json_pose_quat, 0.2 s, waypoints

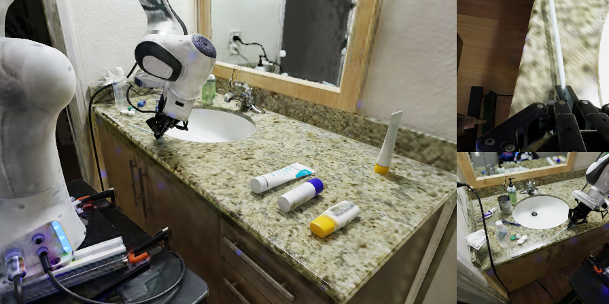R 382 151 20, -2 57 -82, 100 3 0, 6. Camera -98 -579 373, 66 61 -43, 68 -73 2
{"arm": {"position": [0.382, 0.151, 0.020], "rotation": [0.213, -0.664, -0.687, -0.206], "gripper": 0.006}}

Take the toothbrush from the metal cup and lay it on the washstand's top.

{"arm": {"position": [0.384, 0.152, 0.019], "rotation": [0.214, -0.664, -0.687, -0.204], "gripper": 0.000}}
